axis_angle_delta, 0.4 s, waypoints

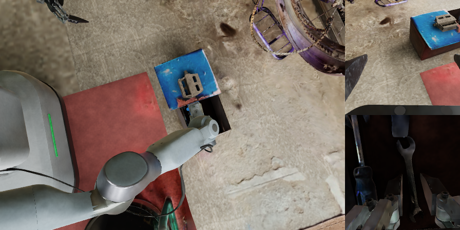R 593 -74 22, 16 21 -96, 99 2 16, 24. L 303 330 389, 80 -21 -56, -26 -97 0, 101. Camera 429 -201 1110, 5 17 -98, 96 -27 0

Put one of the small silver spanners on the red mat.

right position: 0.1 0.0 -1.1; rotation: 0.60 -0.80 0.03 0.1; gripper: 2.4
